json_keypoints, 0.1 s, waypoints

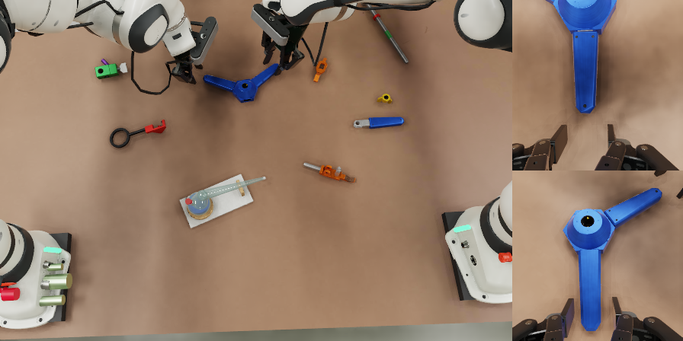R 504 -71 23, -27 35 -90, 81 59 -1, 46. L 495 145 23, -6 -13 -99, -92 39 0, 48. Camera -185 -6 1067, 34 0 -94, -5 -100 -2
{"right": {"points": [536.5, -113.4, 130.5, 477.9, -90.4, 23.1, 530.9, -51.4, 22.8]}, "left": {"points": [501.9, 160.2, 141.4, 463.4, 158.1, 22.8, 526.4, 131.7, 22.5]}}

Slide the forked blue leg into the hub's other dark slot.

{"right": {"points": [537.2, -113.3, 130.4, 478.5, -90.6, 23.1, 530.4, -51.3, 22.8]}, "left": {"points": [501.7, 159.0, 140.8, 464.1, 156.5, 22.0, 526.3, 130.1, 22.0]}}
